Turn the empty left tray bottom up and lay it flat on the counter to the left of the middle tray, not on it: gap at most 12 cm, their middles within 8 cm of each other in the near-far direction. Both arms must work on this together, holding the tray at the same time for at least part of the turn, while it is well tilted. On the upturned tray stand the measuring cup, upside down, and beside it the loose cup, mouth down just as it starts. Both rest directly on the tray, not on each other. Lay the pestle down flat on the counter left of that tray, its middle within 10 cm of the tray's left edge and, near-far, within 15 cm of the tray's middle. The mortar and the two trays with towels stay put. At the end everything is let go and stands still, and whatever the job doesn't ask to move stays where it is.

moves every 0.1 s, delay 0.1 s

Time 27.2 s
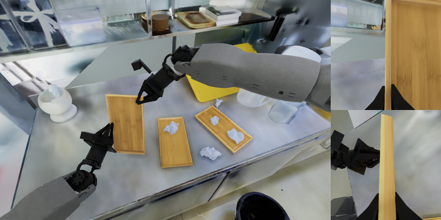C547 R474605354427566482507533594017e608563310 L446628348525482595596495474008e372609211 E496547

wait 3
R500498500
R499497497503500499490 L500498500504500500493
R499496494507500499490 L500498500507500499493
R500495489512500499490 L501498500512501499493
R501495486514500499490 L502499499514501499493
R501495486515500499490 L503500499515501499493
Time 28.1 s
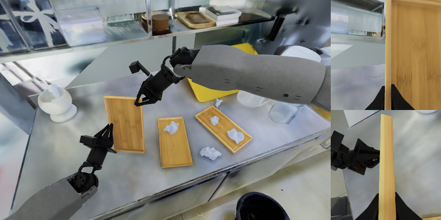C547 R473605351427568489507523597017e610563309 L446629348524472593596497474008e374612211 E496547

R501496487514499499490 L503499500513500498493
R501496490511499499490 L503499500510500499493e521524495
R500496492509500499490 L502498500508500499493e521522493
R500498491508500499490 L502499499508500499493
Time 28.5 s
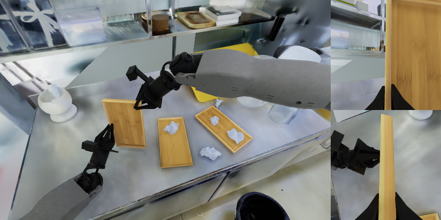C547 R473604347428569501507506600017e613563307 L446628348524456587596501473008e381620211 E496547

R501499492507500499490 L502502498507500498493
R501498494507500500490 L502501500506501499493
R500497495506500500490 L502499501506501500493e519517495
R499496495506499500490 L501498502506500500493e522519494
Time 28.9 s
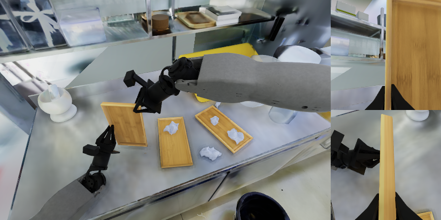C547 R473604344429570508508496600017e615562307 L446628348524448582596501473008e386626210 E496547

R500497496503499500490 L502500500503500499493
R502501497 L504504498
L502501499
R499497500 L502499499
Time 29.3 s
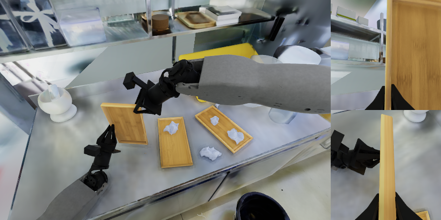C547 R473604343429570511507492599017e615562306 L447629348523445580596501473008e391630209 E496547

R498496499
R499496500
R500497500
R500497500
R499497500
R499498500
R499498500
hold
R499498500
hold
hold
R499498500
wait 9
L500499500500500501540
L500498500500500501540
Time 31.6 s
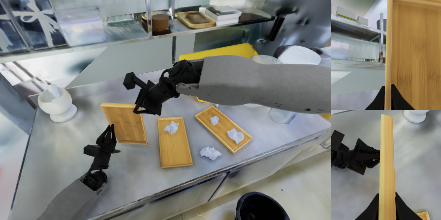C547 R473604343429570511507492599017e616562306 L447628348524445580596502472011e390630209 E496547

L499499501500499500540
R502498501 L495502502499498499527
R502498501 L496501502499498499514
R502498501 L497500501499499500506
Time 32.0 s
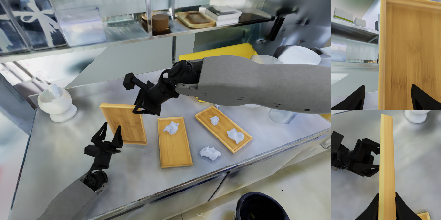C547 R473604343429570510507492599017e615562306 L448628347525444579596503472058e390630209 E496547

R501498500 L498499501
R501498500
R501498500
R500498500 L499499500
R500498500 L498500499
R500498500 L495504493
L492507487e509505481
R500498500 L487510481497498500500e508504471
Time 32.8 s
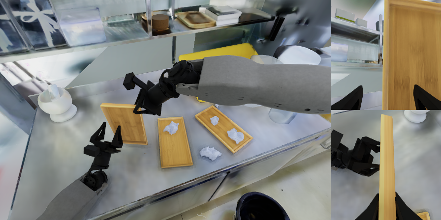C547 R473604343429570511507492599017e615562306 L446627347525444579596503472061e390630207 E496547

L483514478494496499500
L487510481489495499500
R500498501501500500490 L481499488486493500500
R498501505505498500490 L474486494485490501500e488483474
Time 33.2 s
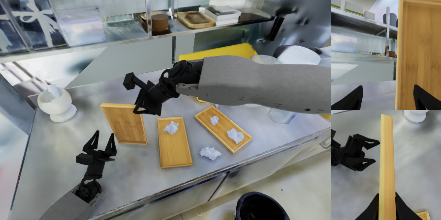C547 R473604343429570511507492599017e615562306 L439633341518453586598499480061e390629197 E496547

R497503509509496500490 L475483496485490502500e488483477
R496506516514495500490 L477486494485489500500
R495507519517493501490e496509501 L484495491483491500500
R494506522519493501490e496515500 L479492494483491501500
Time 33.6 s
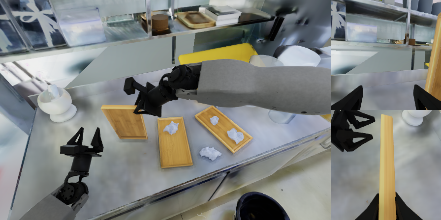C547 R472607346429568516500478598017e615563307 L428627341503472596600498496061e384622190 E496547

R494509521518494502490 L476484497485490501500
R497521506517495500490 L476486500485492501500
R498522496519496501490 L475487503486493501500
R499522484518497502490e508534488 L473493510488496501500e489484505
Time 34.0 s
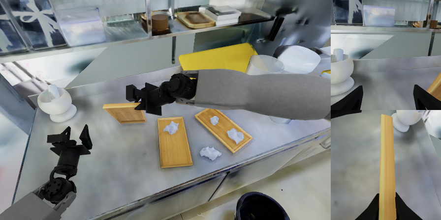C547 R471612353427562528494452588017e615568306 L417622341489494599599499511061e377613189 E496547

R500523474515498502490e510542485 L473495516491498501500e493490508
R503525475513500502490e510542483 L475496517494499500500
R505531472512500501490e510537483 L474499519494499500500
R504529473511500501490 L473494522495500500500
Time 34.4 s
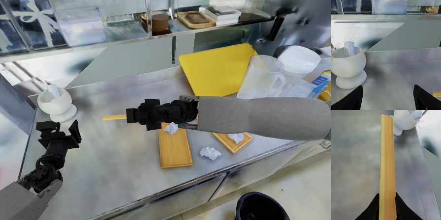C547 R471619346425553539493434575017e617579302 L406623346486507599599501514061e373609192 E496547

R503523477512500502490 L468491525496500501500
R501510487508500501490e504522488 L480491517
R501512488508500501490e503526486 L480494517497500500500
R501516488510501502490 L477496520495500499500
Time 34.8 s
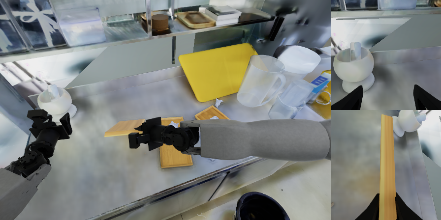C547 R471627339424546545493424565017e620589297 L396621354485512598599502514061e371606197 E496547

R503528479510500501490 L470494525495500500500
R502520484506500500490e503524485 L478491517
R501514490507500501490e502526483 L479490517498500500500e500499513
R501515492509501502490 L477495520495501500500e501500516
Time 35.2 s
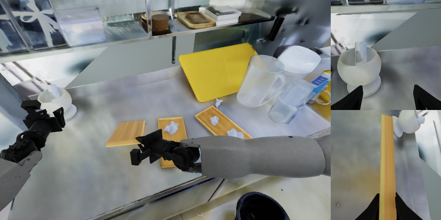C547 R472635333423540551494417556017e620598291 L387621361486518597599503514061e370605203 E496547

R502525487510500501490 L470497525494500500500
R501519491506500500490e500521484 L479492518
R501515494506500501490e500523481 L481491517498500499500
R501516493507501502490 L478494520496500499500
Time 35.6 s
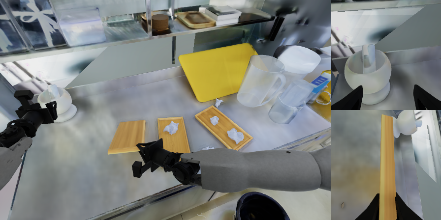C547 R472641330423533555495411546017e621606286 L378619369486524596599504514061e370605209 E496547

R501524486508500501490 L469499524494499500500
R500516491505500500490 L478489518
R499508494503500501490e499516485 L480487519499500500500
R499506497503500500490e499517484 L479494522496501500500
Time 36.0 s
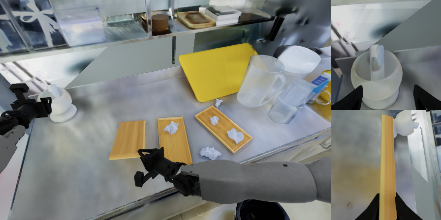C547 R473647327423527558496407537017e621612281 L369620376486530594599504514061e370604216 E496547

R500509493503500501490 L472501524494500500500
R500512491 L481492518
R499503497 L488492517
R499500499e500505493 L493500517500500500500
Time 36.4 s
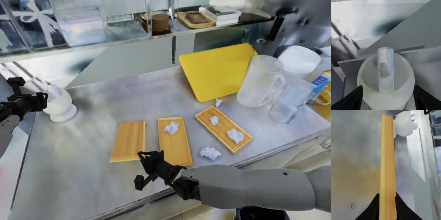C547 R473649326423524559497406534017e621617277 L361621383486536592599505513061e371604224 E496547

Re500506492 L493507517
L495503514499500499500
R500501497 L495499512
L496498508
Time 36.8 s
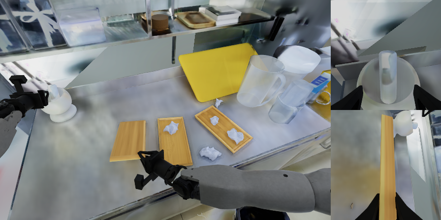C547 R473649326423524559497406534017e621618276 L358623388486537592599504514061e373606229 E496547

L498498507
L501502507
Re500505494 L501504507
Re500505493 L501503507
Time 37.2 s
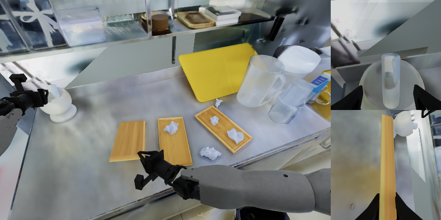C547 R473649326423524559497406534017e621618275 L357624390485537592599504514061e374606232 E496547

L501501507
L501499505
L501497503
L501497501
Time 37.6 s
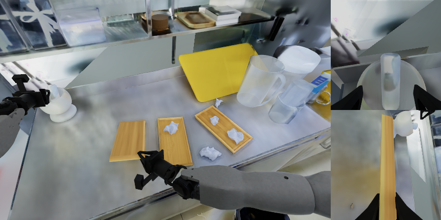C547 R473649326423524559497406534017e620619274 L357626392485537592599504514061e376607234 E496547

L501497501
L501497501
L501498501
L501498500
hold
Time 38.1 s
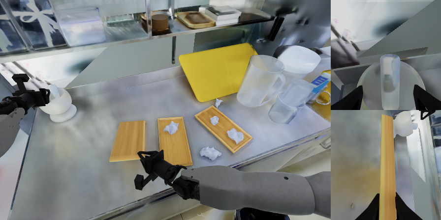C547 R473649326423524559497406534017e620620274 L357625392486537592599504514061e376607234 E496547

hold
hold
hold
hold
hold
hold
hold
L499498500
L499498500
L499498500
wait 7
R500499500501500500532
R500499500501500500532
R500499499500500500528
R499499499500500500508
hold
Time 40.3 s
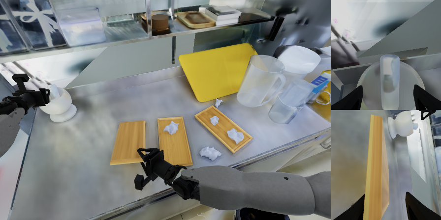C547 R473650326423524559497406534047e620620274 L357625392486537592599504514061e376607234 E496547

hold
hold
R500501499499500497500
R500504498499500495500
R500510497497499490500
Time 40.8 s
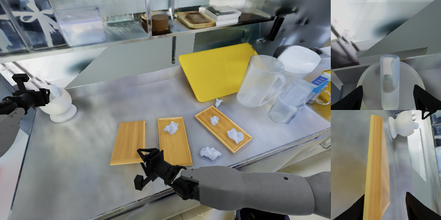C547 R473651326423526558495407535048e620619274 L357625392486537592599504514061e376607234 E496547

R500513497497499486500
R499513498497498484500
R497511498498498485500e490496510
R498510498498498487500e490500506
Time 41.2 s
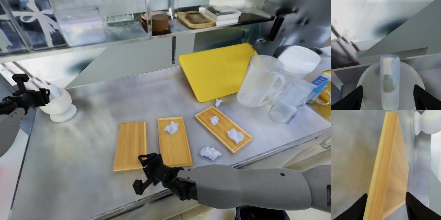C547 R474660323430545554475412541048e618617278 L357625392486537592599504514061e376607234 E496547

R499513497498498489500
R504514492498498491500
R509509494499499492500
R515498494501500496500e512503488
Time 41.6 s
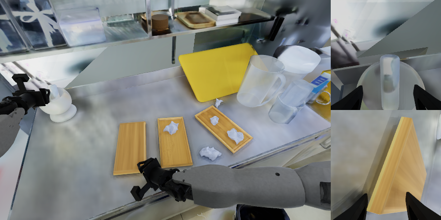C547 R474667319436558550461419544048e616617280 L357625392486537592599504514061e376607234 E496547

R521497489e520505479
R524496484500502503500
R524498480499503504500
R520485490501507509500
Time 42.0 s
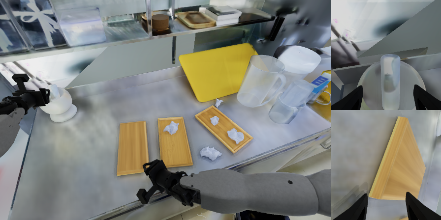C547 R481665316436557552461418542048e622619274 L357625392486537592599504514061e376607234 E496547

R517477498502510512500e519512466
R515475499502512515500e515517461
R516478494502512516500e513518459
R516478492501513516500
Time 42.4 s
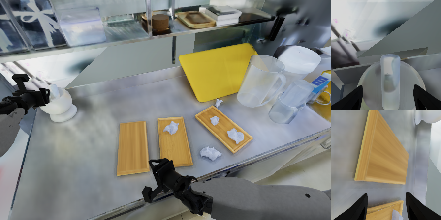C547 R486655317435542563482411541048e628622263 L357625392486537592599504514061e376607234 E496547

R516479493501513515500
R520479499501512515500
R526482503500511515500e510511458
R534491508498510512500e515505459
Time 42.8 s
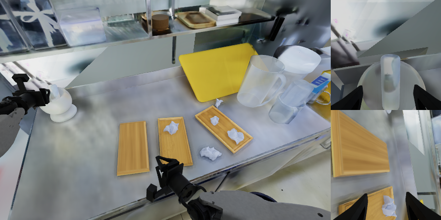C547 R492645317439525575510408539048e631628249 L357625392486537592599504514061e376607234 E496547

R537496509497509511500e516501462
R538498509497509510500
R537500510497508509500
R535498511497507508500
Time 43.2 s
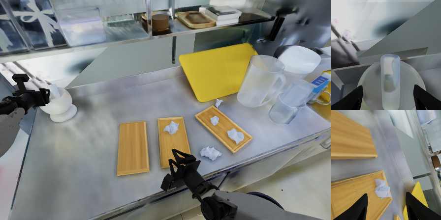C547 R506641322446518582529412538048e636629237 L357625392486537592599504514061e376607234 E496547

R536497512497507508500
R525498508498505505500
R524499507499505505500
R528496510498506508500
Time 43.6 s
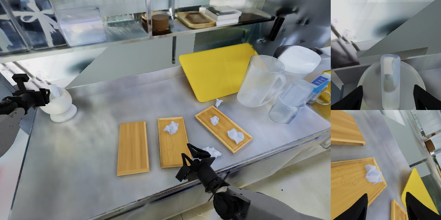C547 R518640327452514587541416536048e641626230 L357625392486537592599504514061e376607234 E496547

R536495514498507509500
R526499508498504505500
R524500507498505505500e506495486
R529497511498506507500e506496484
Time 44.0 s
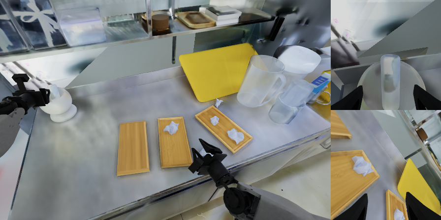C547 R529638331458511590552422534048e645624226 L357625392486537592599504514061e376607234 E496547

R535496513498508509500
R523501507498505506500
R524501508498505505500
R529497511498506507500
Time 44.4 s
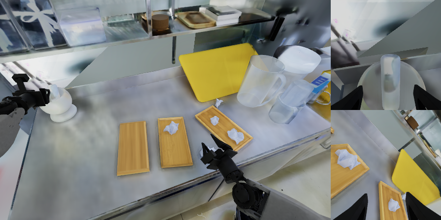C547 R540637335464508593563429531048e647622221 L357625392486537592599504514061e376607234 E496547

R537494515499507508500
R526498510499505505500
R525500509498505505500
R528498511498506508500
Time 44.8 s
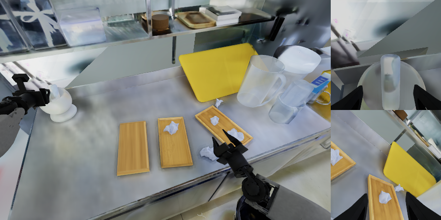C547 R551635340471507596572436526048e649620218 L357625392486537592599504514061e376607234 E496547

R536496514499507509500
R525499509499505505500
R524499509498505505500e501497492
R529497512498506507500
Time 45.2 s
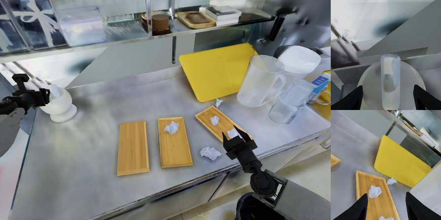C547 R562634345479505598580444521048e651618216 L357625392486537592599504514061e376607234 E496547

R535496514498508509500
R524500508498505506500
R524498508498504505500
R530495511498505507500
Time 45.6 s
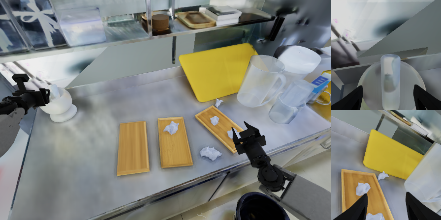C547 R573633349486506599587453515048e651618214 L357625392486537592599504514061e376607234 E496547

R537494514498506508500
R524497508499503505500
R524498505498501503500e506491493
R530496506497500505500e510485492
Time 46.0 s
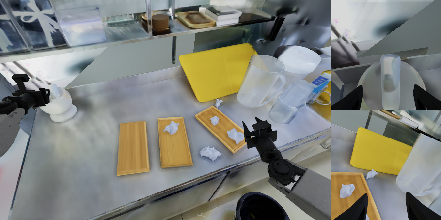C547 R584630353492506599592462510048e654615213 L357625392486537592599504514061e376607234 E496547

R538494508497501505500
R526497504498500502500
R524496502498498502500
R529495503497497504500
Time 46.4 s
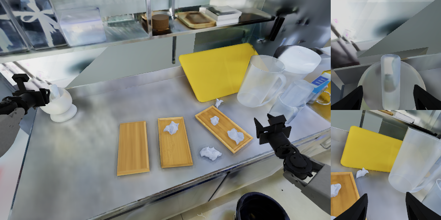C547 R596628356492508599594468510048e658609211 L357625392486537592599504514061e376607234 E496547

R538494505496498504500
R528496504497498502500e510480495
R524497501497497502500e508483493
R529498501497497504500
